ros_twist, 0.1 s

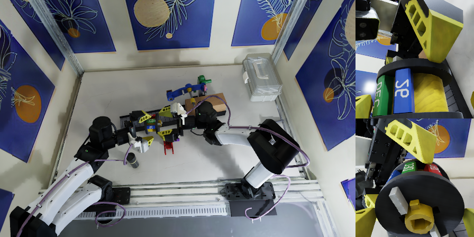R 224 56 236, 2 100 -2, 100 -2 -2, 84. L 207 97 239, 44 -86 -24, -46 1 -89, 93. Camera -196 -23 941, 53 1 -85, -3 -100 -3

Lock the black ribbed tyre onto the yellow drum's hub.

right_twist: {linear: {x: 0.000, y: 0.000, z: 0.000}, angular: {x: 0.00, y: 0.00, z: 0.00}}
right_gripper: {position: 0.072}
left_twist: {linear: {x: 0.000, y: 0.000, z: 0.000}, angular: {x: 0.00, y: 0.00, z: 0.00}}
left_gripper: {position: 0.093}
